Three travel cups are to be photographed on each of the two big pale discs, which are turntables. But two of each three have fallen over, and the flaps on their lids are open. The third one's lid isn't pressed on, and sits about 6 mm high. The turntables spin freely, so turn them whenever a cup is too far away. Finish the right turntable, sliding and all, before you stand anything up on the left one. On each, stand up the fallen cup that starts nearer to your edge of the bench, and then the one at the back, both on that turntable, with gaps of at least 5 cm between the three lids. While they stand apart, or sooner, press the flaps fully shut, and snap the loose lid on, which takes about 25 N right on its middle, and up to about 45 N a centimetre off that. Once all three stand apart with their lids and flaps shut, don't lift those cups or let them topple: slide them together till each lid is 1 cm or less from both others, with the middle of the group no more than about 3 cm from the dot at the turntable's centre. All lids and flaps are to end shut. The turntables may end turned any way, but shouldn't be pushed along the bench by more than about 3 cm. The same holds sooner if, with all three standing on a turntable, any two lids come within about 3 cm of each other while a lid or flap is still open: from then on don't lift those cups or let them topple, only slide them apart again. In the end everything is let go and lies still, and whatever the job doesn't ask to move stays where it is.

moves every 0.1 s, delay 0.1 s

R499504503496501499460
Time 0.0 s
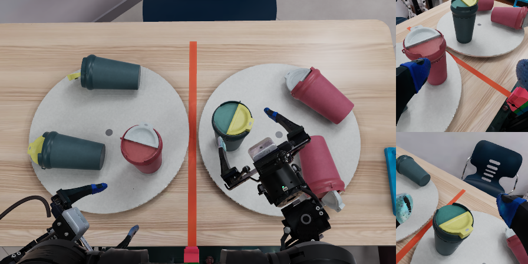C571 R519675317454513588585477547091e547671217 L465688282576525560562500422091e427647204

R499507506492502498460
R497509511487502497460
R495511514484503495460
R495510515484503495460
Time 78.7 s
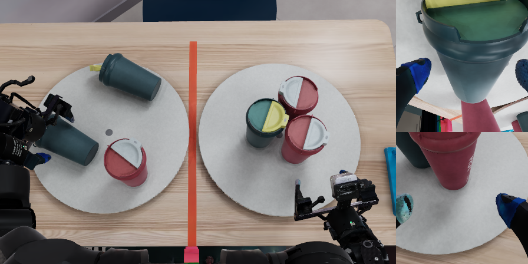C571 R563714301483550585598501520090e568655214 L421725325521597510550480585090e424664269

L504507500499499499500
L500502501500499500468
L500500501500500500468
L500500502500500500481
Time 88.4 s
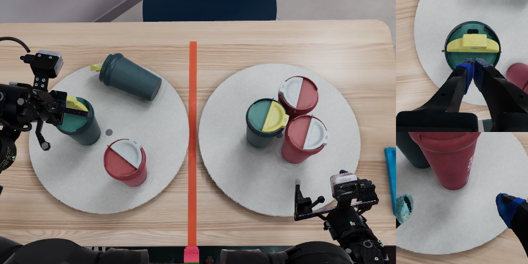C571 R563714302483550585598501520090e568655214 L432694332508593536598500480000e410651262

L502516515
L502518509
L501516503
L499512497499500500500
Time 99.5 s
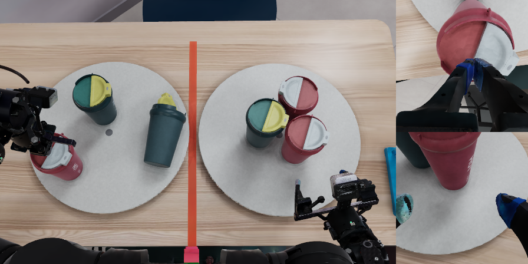C571 R563714302483550585598501520090e568655214 L422702310499600494598499480000e406641263

L504520485494502500500e501501502
L505521485494502500500e501501502
L504522484494501500500
L503514489496501500500
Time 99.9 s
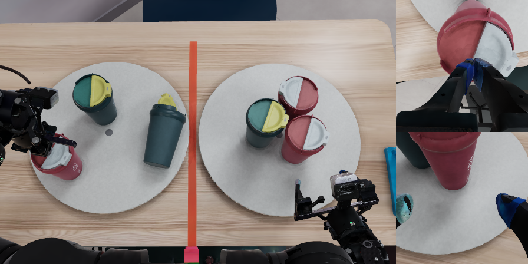C571 R563714302483550585598501520090e568655214 L422702310499600494598500479000e406640263

L502506495498500500500
L501500497499500500500
L500493500500500500500
L505493502
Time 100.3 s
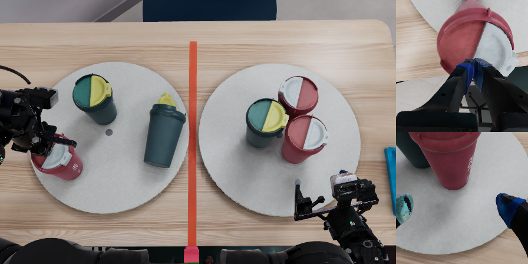C571 R563714302483550585598501520090e568655214 L422702310499600494598500480000e406640263

L512494505
L510501504
L506508502
L501508499
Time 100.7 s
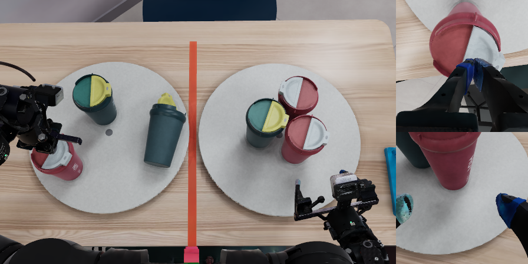C571 R563714302483550585598501520090e568655214 L425701311500600494598499480000e407641265

L501506497
L500497499
L500491501
L499480502
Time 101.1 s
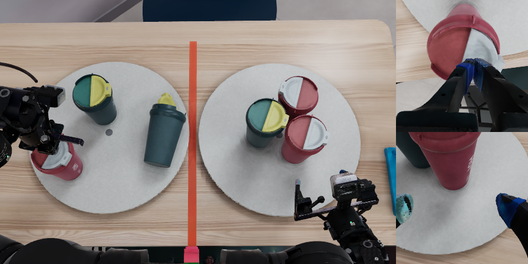C571 R563714302483550585598501520090e568655214 L426702311499600494598499479000e407641265

L498472502
L498480502
L500493501
hold
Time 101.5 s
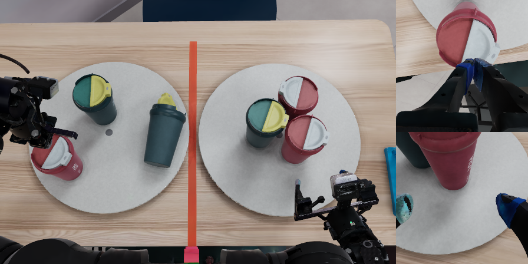C571 R563714302483550585598501520090e568655214 L425694312499600495598500479000e406638264

hold
hold
L511500502501500499540
L523500504503500498540
L532503507503501498540
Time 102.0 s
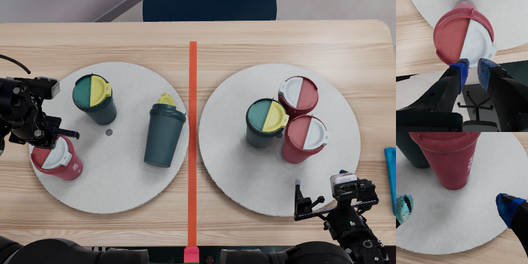C571 R563714302483550585598501520090e568655214 L427694311500600495598499481021e407639265

L536506508503502498540
L537507509503502497540
L523504506502502498531
L522506506501501499515
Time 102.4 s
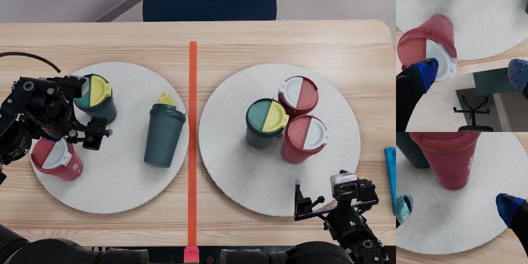C571 R563714302483550585598501520090e568655214 L441696314504600497598496479080e410642270

L528510508501500500505
L537513507e517507522
L522508506e510500515
L520507506
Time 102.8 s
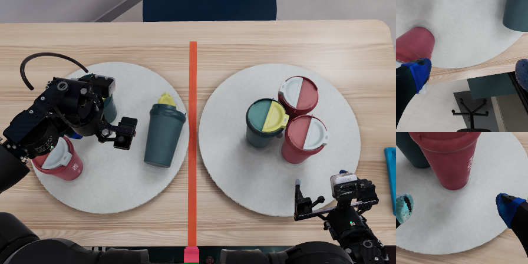C571 R563714302483550585598501520090e568655214 L452700315504600498597496478090e415646276

L527510508500500501500
L536512507
L522507505
L518509506500500500500
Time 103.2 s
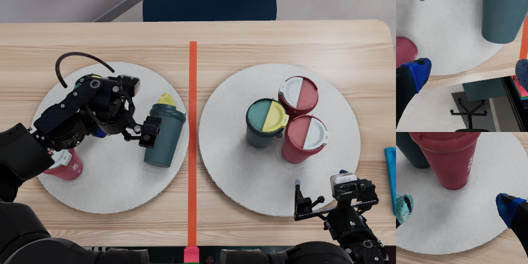C571 R563714302483550585598501520090e568655214 L463704317504600497597495477090e422648282

L520512508500500501500
L524512506
L518510505
L513508505500499501500
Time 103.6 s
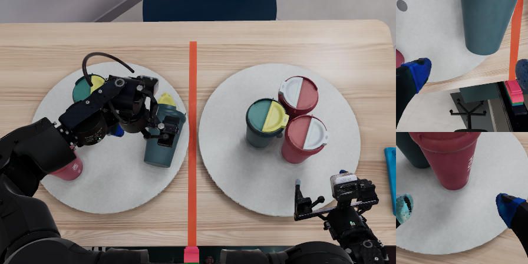C571 R563714302483550585598501520090e568655214 L471708319503600496597496477090e428651286

L510508504
L507508504
L505507505
L504507503
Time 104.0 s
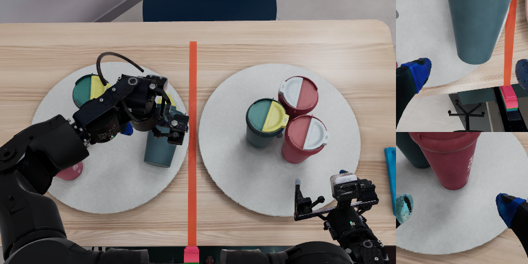C571 R563714302483550585598501520090e568655214 L475710320503600496597496478090e433652288

L505506503500500501500
L504506503
L505506503
L502504503
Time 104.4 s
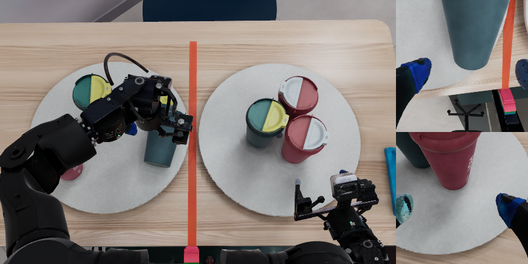C571 R563714302483550585598501520090e568655214 L476713321502600495598497478090e435653289

L501502501
hold
hold
L502509505501500501500
L504517508
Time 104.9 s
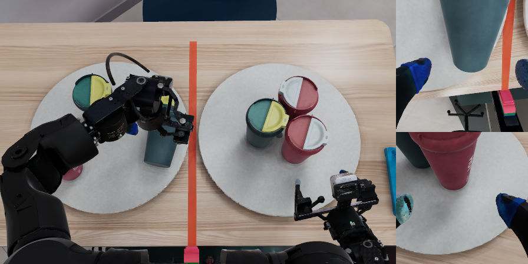C571 R563714302483550585598501520090e568655214 L477714322502600496598497478090e437654289

L503526509501500502500
L502531512
L501527509
L500520506
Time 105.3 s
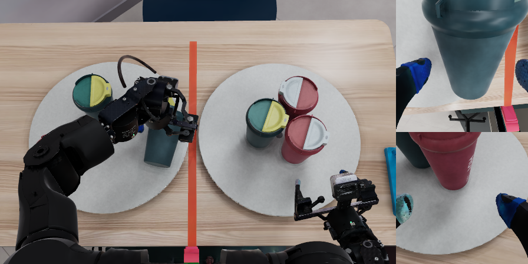C571 R563714302483550585598501520090e568655214 L478723326500600497597499478090e443657290

L499512504e511509496
L500508503e508508496
L502504500500499499468
L501501500500500500468
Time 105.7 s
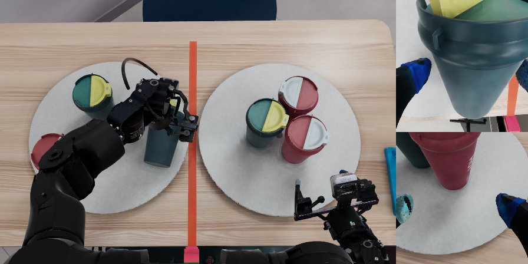C571 R563714302483550585598501520090e568655214 L478728328499600497598500478084e447660289

L500500500500500500481
L500500501501500500484
L501495502503501499484
L501491503506501498484
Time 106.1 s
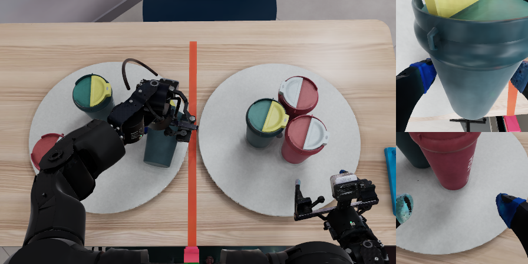C571 R563714302483550585598501520090e568655214 L478728328499600498597500478075e447660288

L502484511511502494490
L503479518516502492490
L503483518514502493490
L504489513510502495490
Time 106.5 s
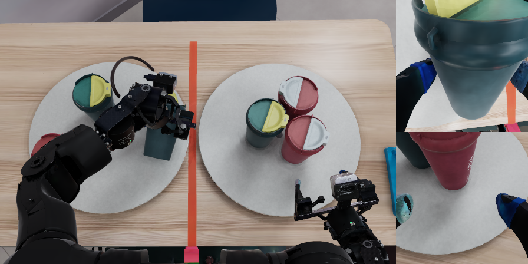C571 R563714302483550585598501520090e568655214 L479723332507599513597497475075e441660286

L503494508506501497490
L501497503
L501498502
L501497503
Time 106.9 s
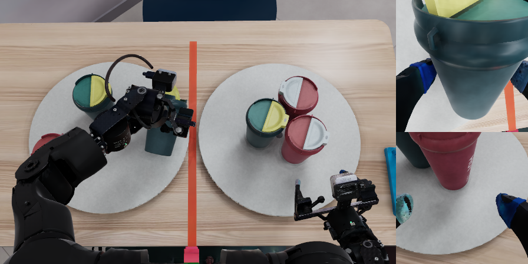C571 R563714302483550585598501520090e568655214 L480722333510598518596495474075e439660285

L501497503
L501497503
L500498503
L499499502
L500499502
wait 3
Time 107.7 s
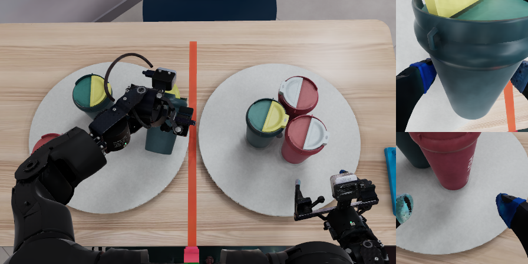C571 R563714302483550585598501520090e568655214 L480721334510598519596495474075e438660285

hold
L499498502503500499490
L499495503507501498490
L499494503512501496490
L500494503516502494490
L499494501516502494490
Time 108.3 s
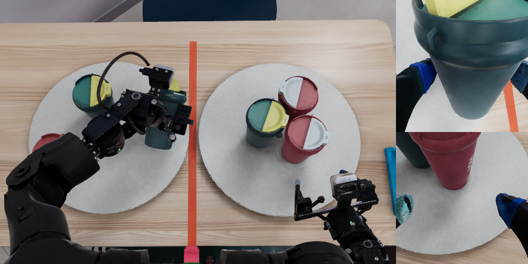C571 R563714302483550585598501520090e568655214 L480719337515593533596495471075e435661282

L499495500516502494490
L499494500517501494490
L498495499517501495490e490511474
L498496496517502495490e492512472
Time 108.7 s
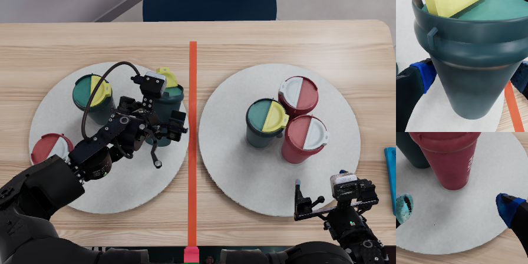C571 R563714302483550585598501520090e568655214 L479716338523580555595495468075e428664274

L499496495517502494490
L498498493516501494490
L497498494517501495490
L497499492517501495490
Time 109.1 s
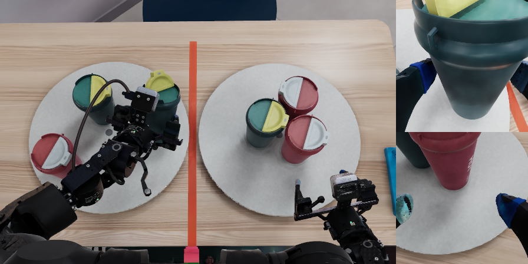C571 R563714302483550585598501520090e568655214 L478714338530562573594496465075e425668264

L496500490517501495490
L494502488517501496490
L494503487516500496490
L494505485516500496490
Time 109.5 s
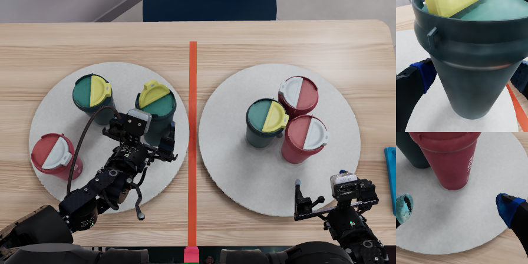C571 R563714302483550585598501520090e568655214 L476713334535538585593498463075e424669256

L494505485515500496490
L497505489509500497490
L498506493506500498490
L500505495506500498490
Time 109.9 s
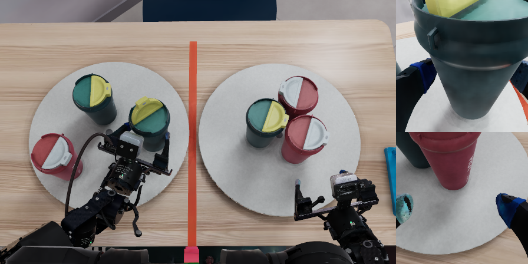C571 R563714302483550585598501520090e568655214 L474714330537521591593501462075e426671251

L500507493505500499490
L500506494504500499490
L500507496
L501507498
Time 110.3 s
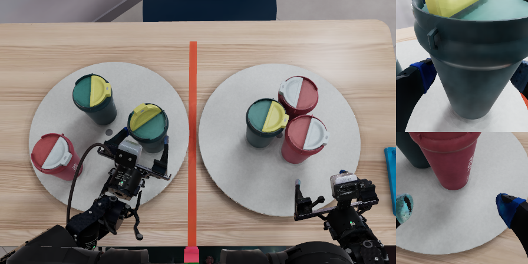C571 R563714302483550585598501520090e568655214 L473717329537514592593502463075e428673250

L502506498
L502502499
L502501499
L502500499
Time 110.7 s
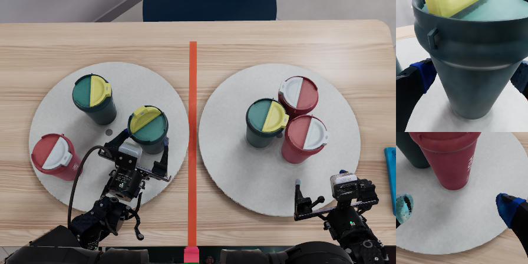C571 R563714302483550585598501520090e568655214 L473718329537514592593502463075e429674250

L503500499
L502501498
L502501498
L502500499
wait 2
L501500499500500500517
L501500499500501500517
L500500499500500500512
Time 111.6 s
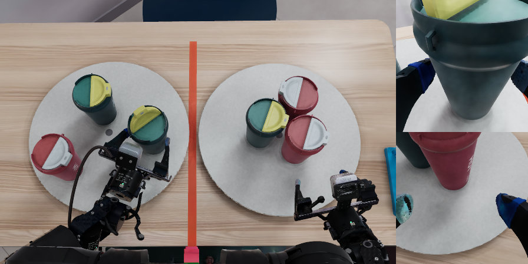C571 R563714302483550585598501520090e568655214 L473718329537513592593502462083e429674250

L499501500
L496499490497500501500
L492496480494500502500
L486486468490501504500
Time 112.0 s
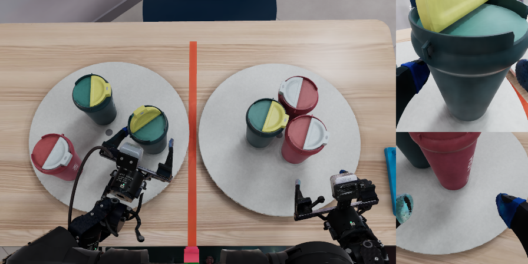C571 R563714302483550585598501520090e568655214 L473716327538514592592502462090e427672249

L484476463488501505500
L490461474489502505460
L495451488489503505460
L500445503490504505460
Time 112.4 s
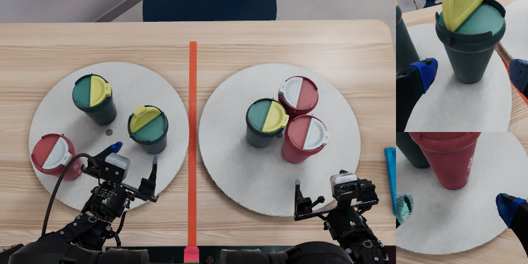C571 R563714302483550585598501520090e568655214 L468706315537533587592503460067e413660244

L504446510490504505460e484472508
L508455517489504505460e494488512
L509466519487505506472
L508481519487505506490
